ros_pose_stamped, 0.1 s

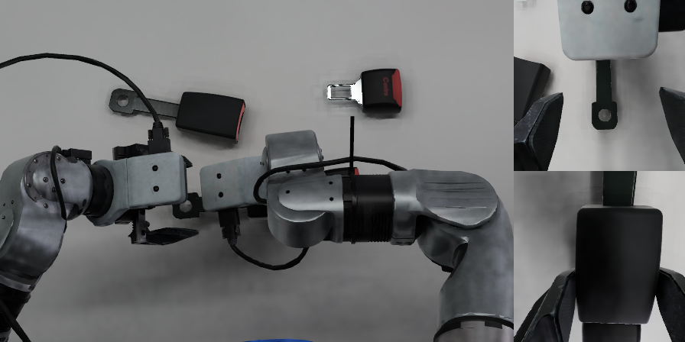R 247 -39 40, 0 0 -100, 100 0 0, 50. L 245 71 96, -2 -71 -70, -100 3 0, 67. Camera 88 10 964, 20 -2 -98, -10 -100 0
right_pose: {position: {x: 0.2466, y: -0.0391, z: 0.0405}, orientation: {x: 0.706, y: 0.708, z: 0.001, w: 0.001}}
right_gripper: {position: 0.0503}
left_pose: {position: {x: 0.2445, y: 0.0706, z: 0.0957}, orientation: {x: 0.643, y: -0.661, z: 0.270, w: 0.276}}
left_gripper: {position: 0.0665}

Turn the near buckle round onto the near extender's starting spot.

right_pose: {position: {x: 0.2463, y: -0.0375, z: 0.0485}, orientation: {x: 0.708, y: 0.706, z: 0.003, w: -0.002}}
right_gripper: {position: 0.0341}
left_pose: {position: {x: 0.2447, y: 0.0703, z: 0.0959}, orientation: {x: 0.644, y: -0.661, z: 0.270, w: 0.276}}
left_gripper: {position: 0.0678}
